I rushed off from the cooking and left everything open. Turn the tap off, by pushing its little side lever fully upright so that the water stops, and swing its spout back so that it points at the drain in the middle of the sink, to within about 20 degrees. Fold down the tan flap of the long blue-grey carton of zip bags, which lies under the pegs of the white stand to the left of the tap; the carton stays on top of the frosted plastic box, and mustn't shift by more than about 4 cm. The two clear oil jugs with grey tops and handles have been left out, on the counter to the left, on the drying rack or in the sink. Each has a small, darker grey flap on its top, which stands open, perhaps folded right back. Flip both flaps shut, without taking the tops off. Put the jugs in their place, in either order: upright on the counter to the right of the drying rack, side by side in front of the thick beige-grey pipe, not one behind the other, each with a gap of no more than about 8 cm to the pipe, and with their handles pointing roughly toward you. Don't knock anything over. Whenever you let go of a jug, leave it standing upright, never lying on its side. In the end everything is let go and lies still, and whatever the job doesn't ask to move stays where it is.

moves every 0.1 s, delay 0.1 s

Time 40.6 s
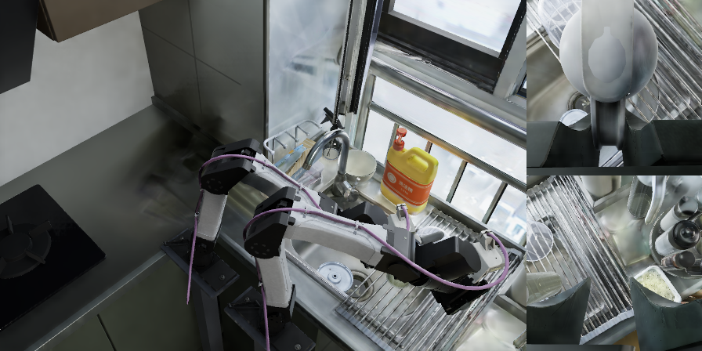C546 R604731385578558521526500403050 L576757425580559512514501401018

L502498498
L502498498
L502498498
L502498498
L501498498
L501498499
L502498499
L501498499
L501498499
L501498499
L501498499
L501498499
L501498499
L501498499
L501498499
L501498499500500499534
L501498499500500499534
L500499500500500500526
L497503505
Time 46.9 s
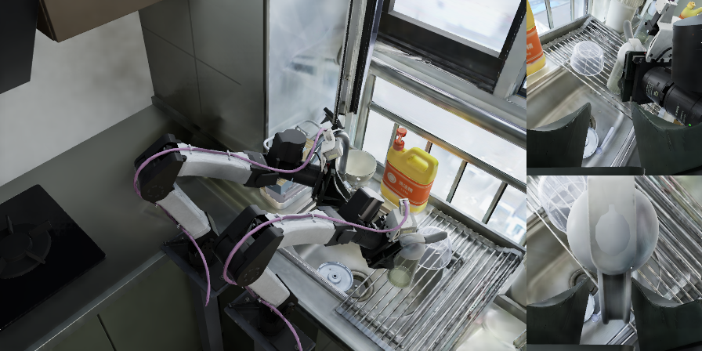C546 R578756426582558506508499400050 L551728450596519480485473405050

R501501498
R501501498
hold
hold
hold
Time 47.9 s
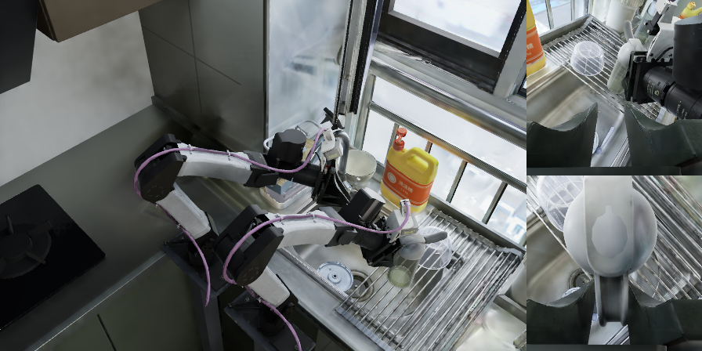C546 R578756426581558507509499400026 L551728450596519480485473405022

R500500500500500500483 L500500500500501500488
R500500500500500500483
R500500500500500500483
hold
hold
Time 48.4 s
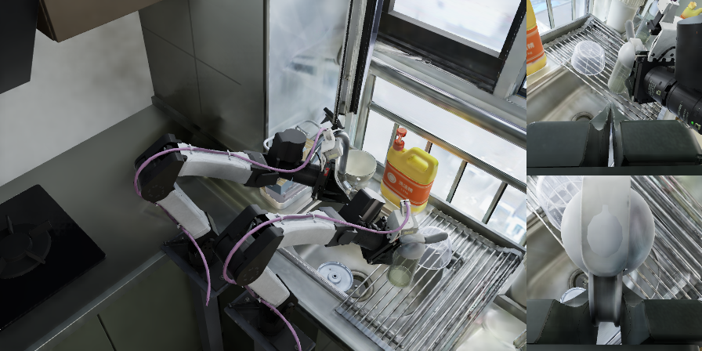C546 R578756426581558507509499400018 L551728450596519480486472405000

hold
hold
hold
hold
R500487499
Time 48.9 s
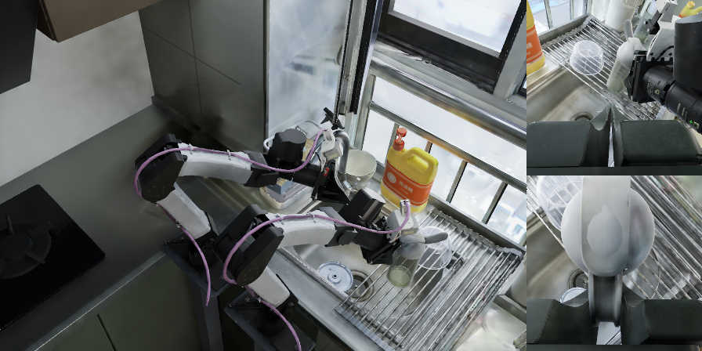C546 R578756426581558507509499400018 L551728450596519479485472405000

R500475499500499500490
R501460491501491499490
R503448485502483496490
R506446482503476492490
R510443487505470488490
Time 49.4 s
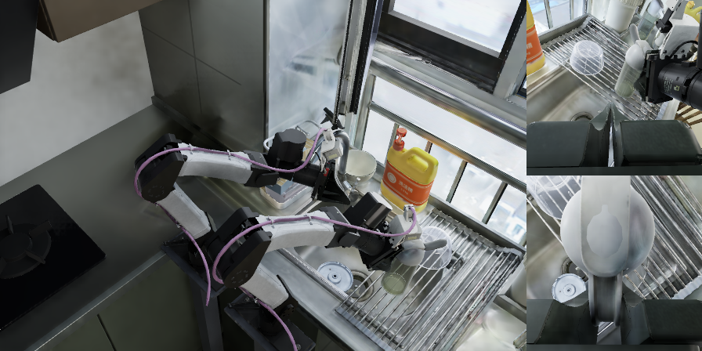C546 R575754418574566509515498401018 L551728450596519479485473405000

R510445491506465486490
R508450493506463487490
R506452494505460486490
R507450495506457485490
R509451496506457483490 L511496493494501500500
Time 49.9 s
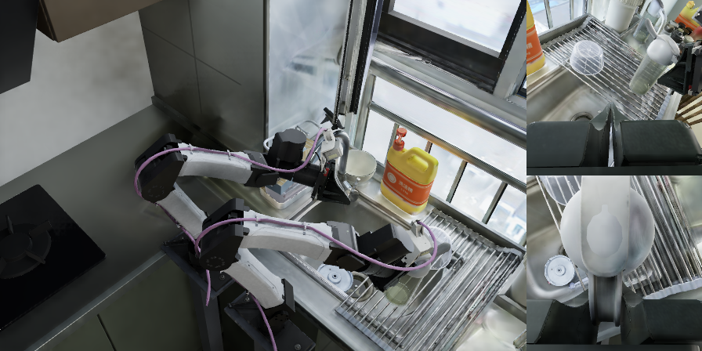C546 R575748405566567534542505409018 L551728450596519479485473405000

R510452497506458482490 L522493486487503500500
R510453498506461480490 L537488475476505501500
R513454497506464478490 L546481465467507501500
R515456496505467477490 L549478459462508504500
R516459495505470477490 L549480458460508507500
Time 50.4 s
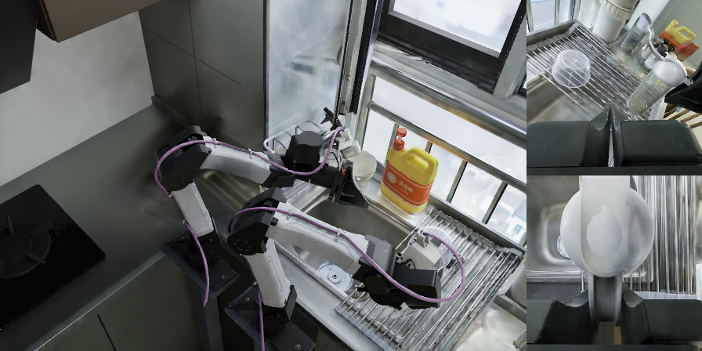C546 R573743397545565561572514432018 L564727445595513472481454413000

R517462496504475477490 L551478456458507508500
R518466496504479477490 L553476455457507510500
R516468498505483479490 L548478458459506511500
R516470499506487481490 L544479463463505512500
R516473502505491483490 L535481471470503510500
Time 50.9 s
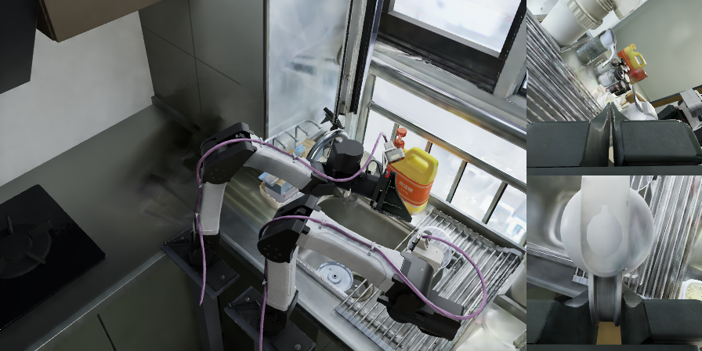C546 R573739393531561573588511454018 L585721430591505459480418446000

R515474505505495485490 L529483477475502509500
R513475507506498487490 L517488485483500506500
R511476508507499490490 L509492490490499504500
R510476508507500491490 L501491485494499502500
R510476508508501491490 L497489477497499501500
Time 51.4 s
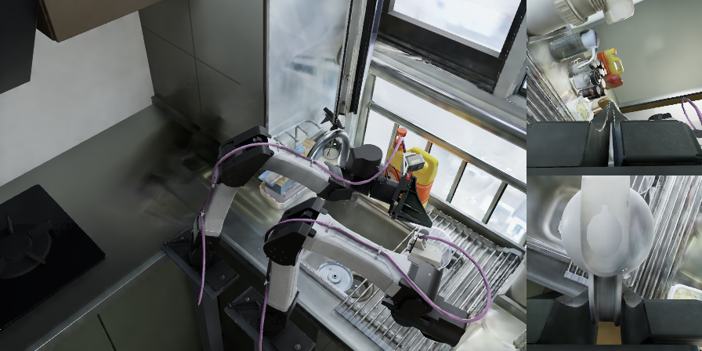C546 R574738392530560574592504460018 L593718425589502455486406467000

R510479508507501492490 L494482473
R507484507506501494490 L491476473
R504488506505501496490 L489465478498498498500
R502492505504500498490 L489456480498498496500
R500495503 L488459478498498496500
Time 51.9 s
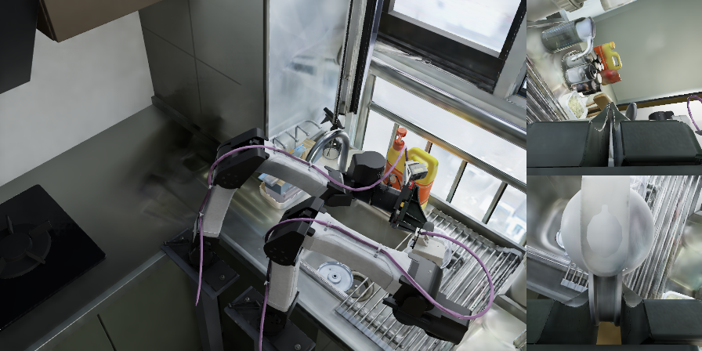C546 R577734393533554577592501460018 L592717416589505454489406468000

R500497501 L487463474498498496500
L486467472498498496500
L484469470498499496500
R499502500 L483474470498500497500
R499502500 L481480468
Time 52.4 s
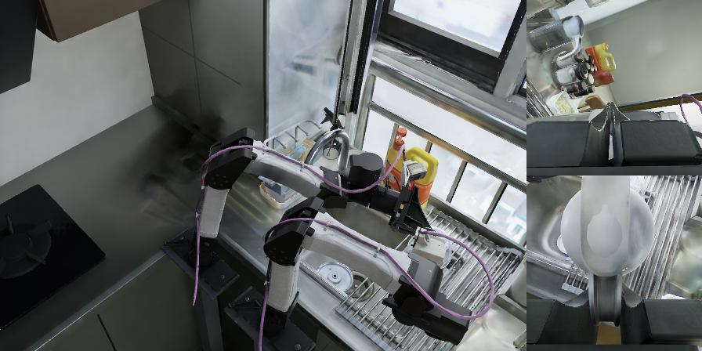C546 R577732393535551579591501459018 L590710409590503457488406468000

R499502500 L481489469
L481495469
L485498478
L490497491
L493495498
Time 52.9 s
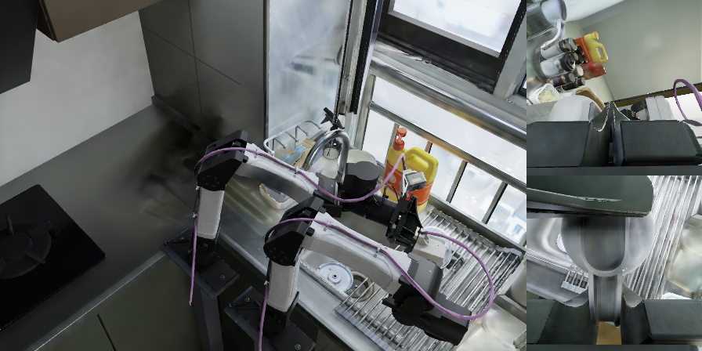C546 R577732393534552578591501459018 L585707399589502454486406468000

L493495498
L493494497
L493495497
L494494497
L496497498
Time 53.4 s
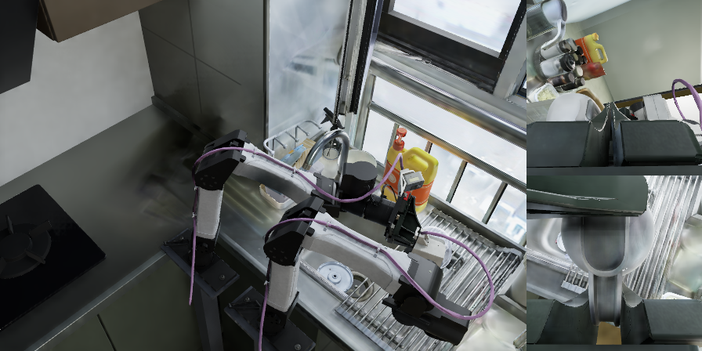C546 R577733393534552578591501459018 L584706399589502455486406469000

L498500499
L499502499
L500502499
hold
hold
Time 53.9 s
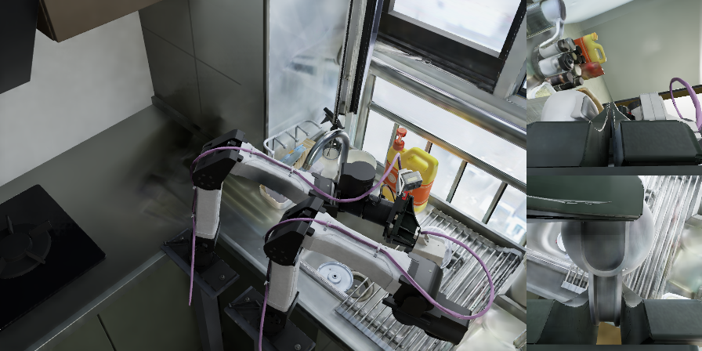C546 R577733393534552578591501460018 L584706399590502456487406470000

hold
L488494506
L477489511
L460481524503498499500
L449474533506497497500
R509501499500504500490 L444479548516492498500
R517502498499507500490 L445487556525487499500
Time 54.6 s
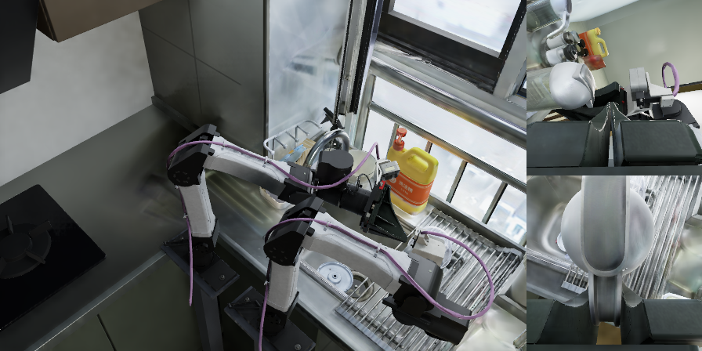C546 R577733393534552578591500460018 L569702405591507459492406466000

R530504496500512501490 L448494561530483500500
R535506497502517505490 L452496565531479500500
R543508496504522507490 L455498569530475502500
R545513497506526511490 L456499571529473503500
R552519495508531514490 L456497573529471503500
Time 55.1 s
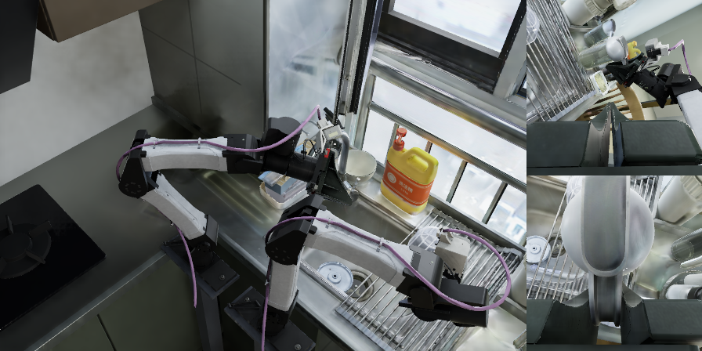C546 R596731391552551569584486447018 L543699427596523484509422439000

R559526492509534516490 L455493574528471503500
R562531488509536517490 L454490575527471504500
R564530484507537515490 L452487575527471505500
R561518481503535510490 L453488575528471506500
R558506479500532505490 L453494574529471509500
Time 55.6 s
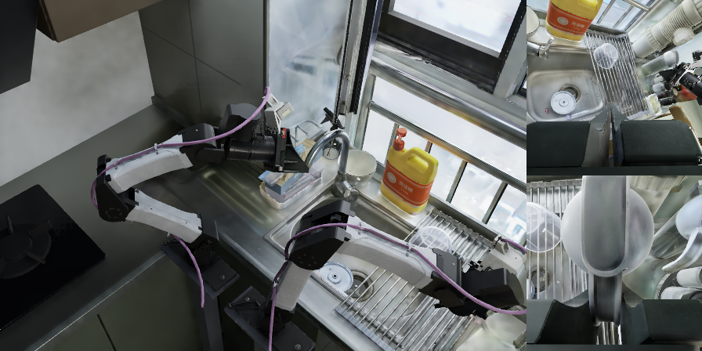C546 R621740391566554552562500422018 L521700454591529529541445427000

R542505482499525502490 L464514570530472511500
R531510486498518499490 L474534565531474514500
R519515490498513499490 L493557553529479515500
R514519492498510499490 L503567543526482516500
R509525494498508501490 L508563534522486515500
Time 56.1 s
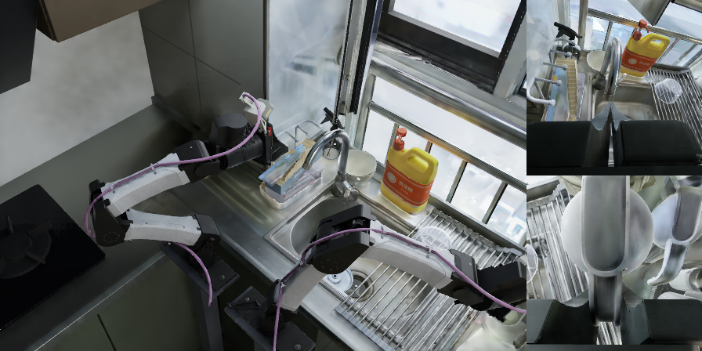C546 R634744390574554540546502411018 L512710478574516565567475430000

R506532495498507502490 L510556528518489514500
R504536493497507503490 L512542528513491512500
R503536492497506502490 L515536527509494512500
R502533491497506501490 L516525526506496510500
R502531490497506501490 L515517526504497508500
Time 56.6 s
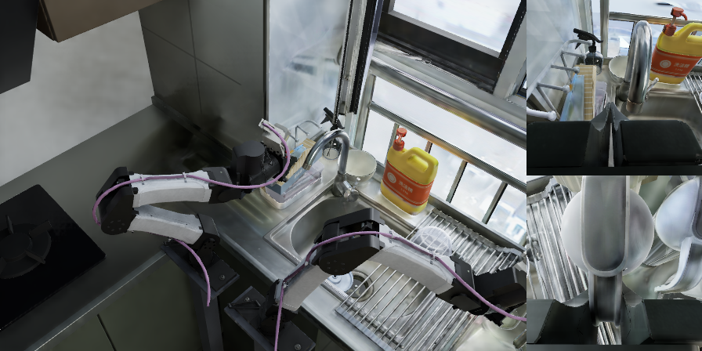C546 R636753392574554539545502411018 L519727488565508576576494435000

R501524490497506501490 L509511518502499506500
R501517490497506501490 L505507510501500504500
R502511490497506501490 L503501505
R503507490497506500490 L503499504
R503507490497506500490 L502500504
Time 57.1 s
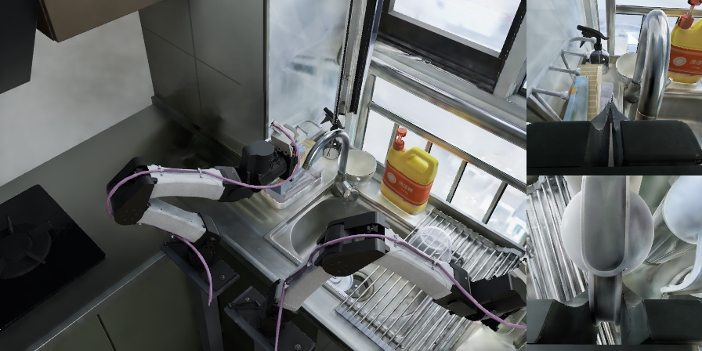C546 R636758392574555539545503411018 L521731493562510577578499437000

R503507490497506500490 L502500504
R501508491497505501490 L503500503
R500507494498504501490 L502499502
R500505496 L501498501
R499504497 L501497501
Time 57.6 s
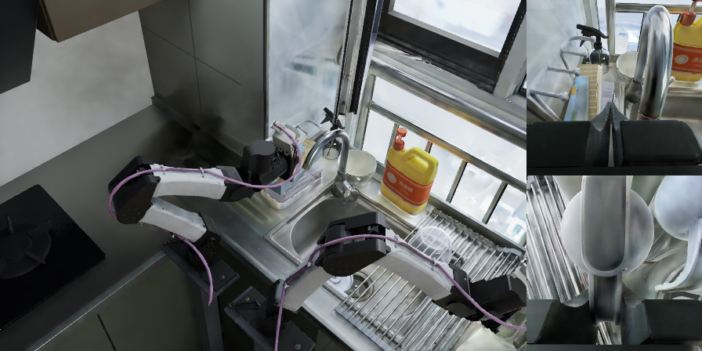C546 R636759390576555535541501409018 L521732493563511577578501437000

R499504498 L501497500
R498503498 L501497500
R499503498 L500497500
R499503498 L500497500
R499503499 L500497500
R499503499 L500497500
R499503499 L500497500
R498503499 L500497500
R499503499 L500497500
R499503499 L500498500
R498503499
R499502499
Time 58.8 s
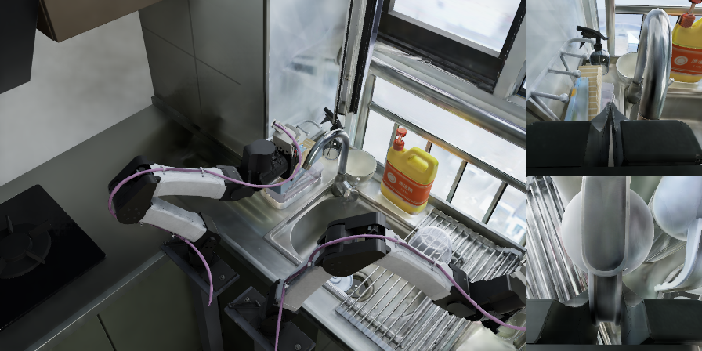C546 R637759390576555534541501409018 L521731494563511577577501437000

R499502499
R499502499
R499502499
R499502499500500501534 L510499492
R499502499500500501534 L520499483500498500500
R499501500500500501526 L528500477500494500500
R499500502 L528503476499488500500
R491491499 L533503475499487499500
R483482495 L536502474498487498500
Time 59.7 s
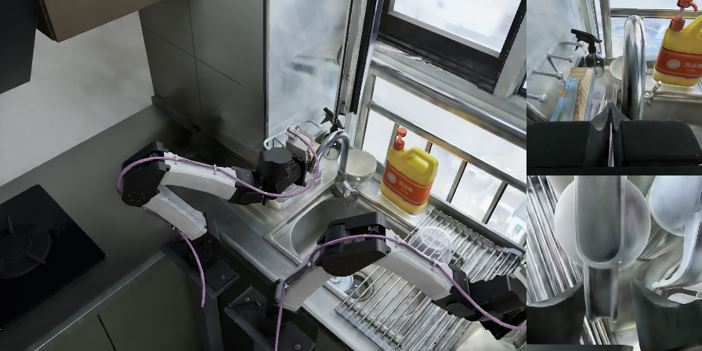C546 R636760389576557532539500408051 L530730487557510581582504442000

R470464491501498498500 L537503478498486498500
R463443483501498494500 L539502482498486497500
R460428480502495490500 L541502486498486496500
R459428481503491489500 L542503489498486496500
R469437485505490486500 L545504492498488496500
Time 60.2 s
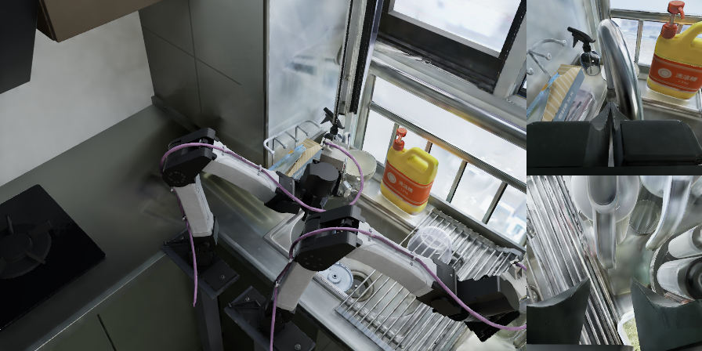C546 R621749382574559532539502408051 L546730480540510591591505460000

R480443487507490482500 L547504496499489496500
R489452493508491482500 L542504498499491496500
R493458497508493483500 L537505498498493496500
R495470504506494488500 L525505497498496496500
R495479507505495493500 L517506496498500495500
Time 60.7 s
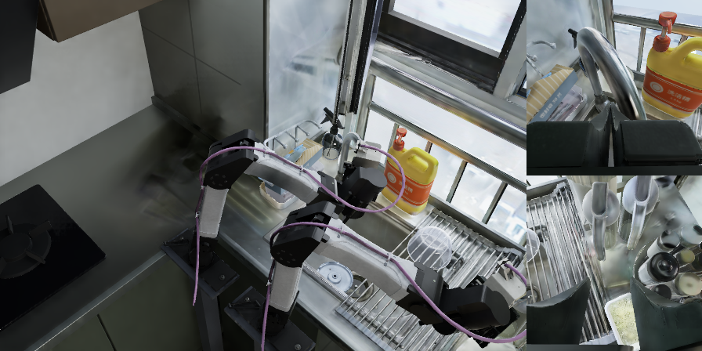C546 R616733374581544539543499410051 L560729481523509597597507476000

R496484508504496496500 L511506496498502496500
R497485505503497497500 L510506495498503497500
R497486504503497497500 L504506485498503498500
R497486504503498497500 L498505475498503498500
R498486503502498497500 L491504467499503498500
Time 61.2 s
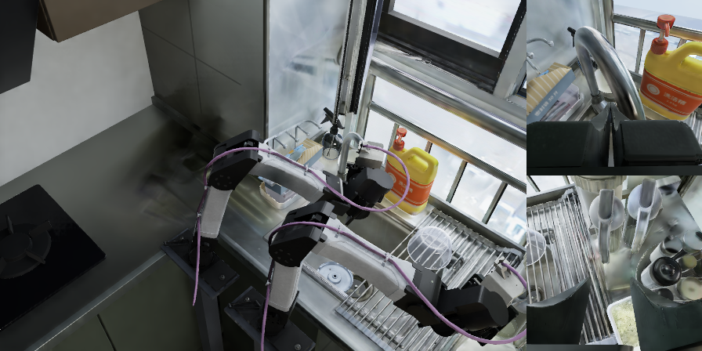C546 R615731375581541542546501411051 L562730479523509597597505477000

R499489502501499497500 L484500468499501495500
R500492500 L471499481501496493500
R500496499 L463497492502493487500
R501498499 L463499507503492485500
R501498499 L464505518504492486500
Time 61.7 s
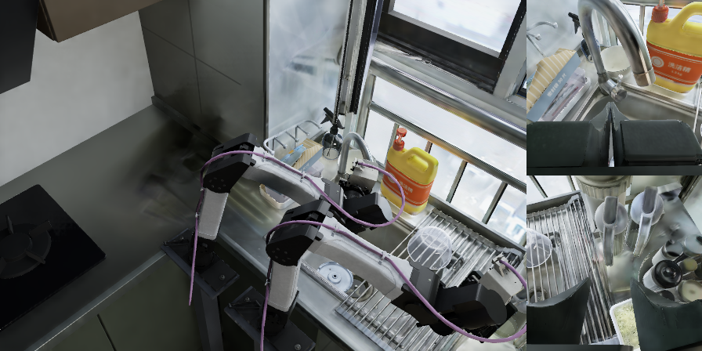C546 R614729376581538544547502412051 L554734469525512596596509474000

R501498499 L464512523505492495500
R501498499 L461517526507492506500
L461518528507492510500
L458519527507493514500
L456520527506493517500
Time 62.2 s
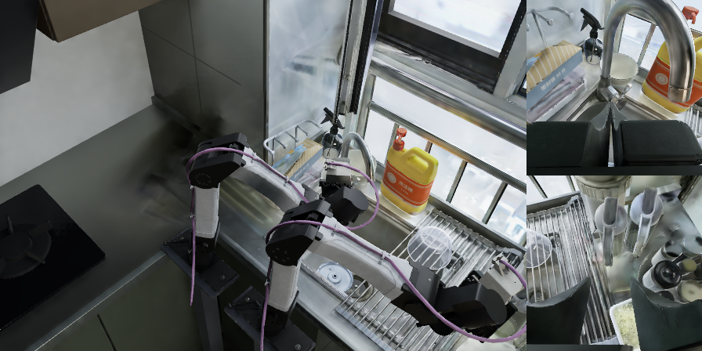C546 R614728376581538544547501412051 L548737475521506598597485480000

L456522527506493519500
L458523529505493517500
L458526531505493518500
L463528536504495519500
L469531541503496521500
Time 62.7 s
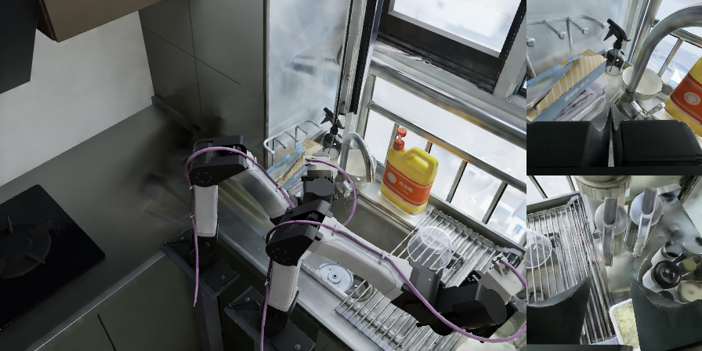C546 R614728376581538544547501412051 L536740487511500599598484489000

L480527538501499519500
L489521531500501516500
L494516517500503511500
L495515508499503510500
L495514502499503508500
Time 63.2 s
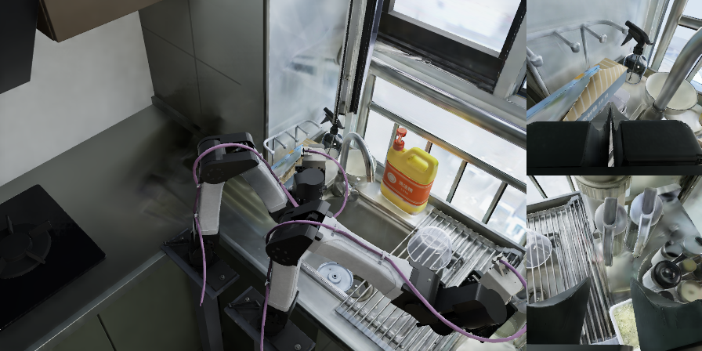C546 R614728376581538544547501412051 L531744499508500600600495492000

L494513502499501507500
L493511502500500506500
L492511502500500506500
L492512501499500507500
L494509500499500505500
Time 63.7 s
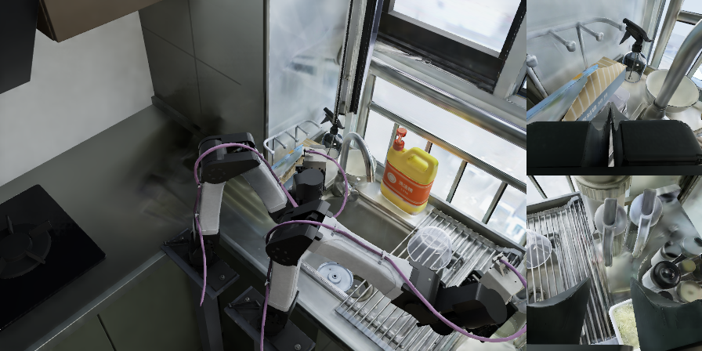C546 R614728376581538544547501412051 L530746500509500600600498491000

L497505500
L498502500
hold
hold
hold
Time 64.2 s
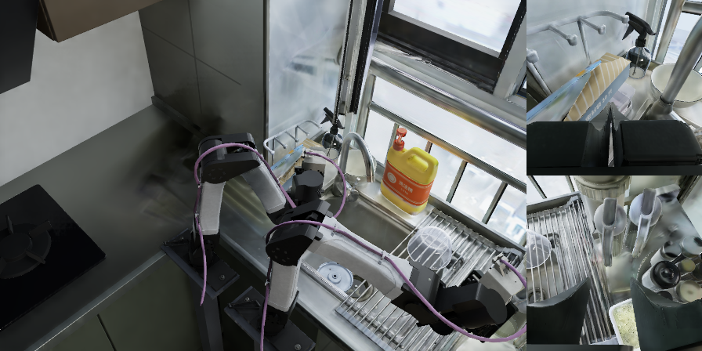C546 R614728376582538544547501412051 L529747500509501600600502491000

hold
L493497505
L487495510
L483492514
L484487514501501497500
L484489514501502497500
L484493514501502498500
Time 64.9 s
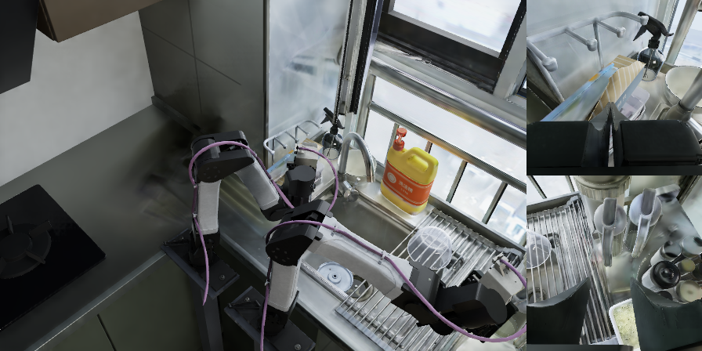C546 R614728376582538544547501412051 L523748505508502600600503492000

L484497514
L484500514
L488505511
L490507509
L496511505
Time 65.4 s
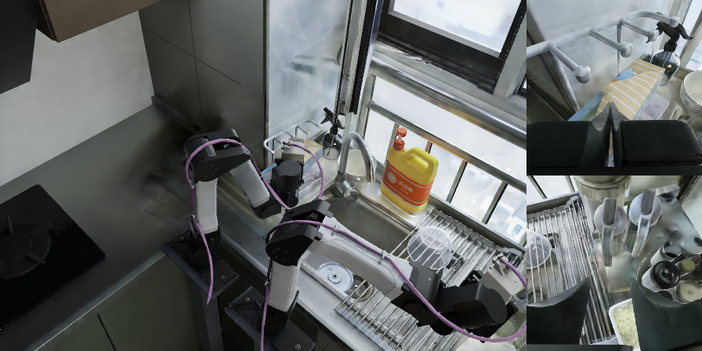C546 R614728376582538544547501412051 L515749511508501600600501492000

L499516502
L501511501
L501506500
L501506500499501503500
L501506500499501503500
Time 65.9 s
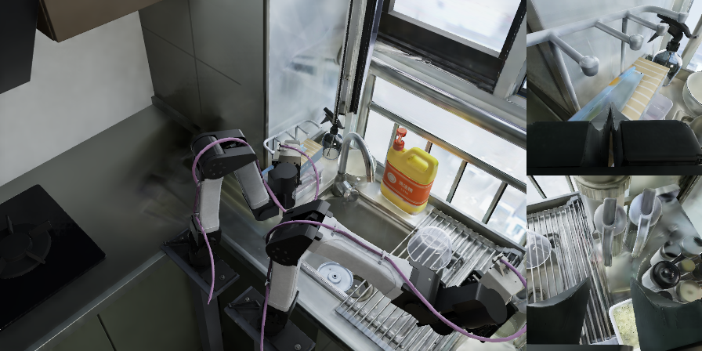C546 R614728376582538544547501412051 L515752512508500600600499492000

L501498500499501503500
L501490500499501503500
L500483494
L501478489
L500478477502500497500
L499480466502499495500
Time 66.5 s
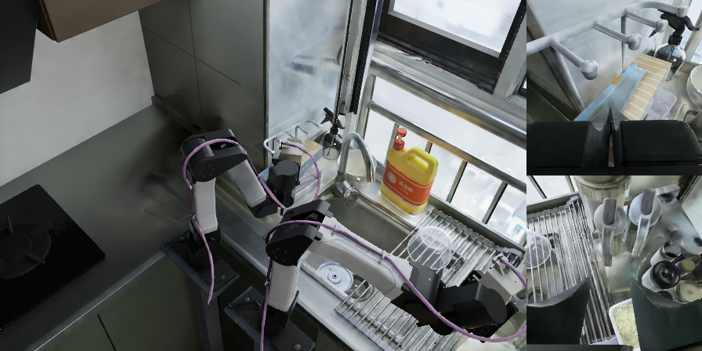C546 R614728376582538544547501412051 L514750510510503599599504490000

L494486459501498497500
L490489458501496498500
L489489463501495497500
L488491469501494497500
L489492481501494497500
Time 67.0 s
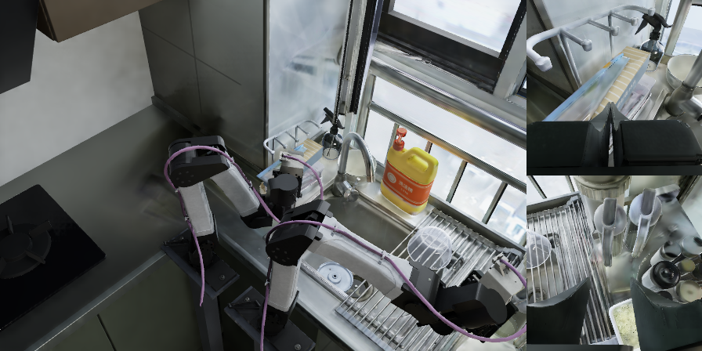C546 R614728376582538544547501412051 L515747494514502599599504486000

L490493491500494497500
L492493496500495497500
L496492496500497496500
L498491496501498495500
L499492496501499495500
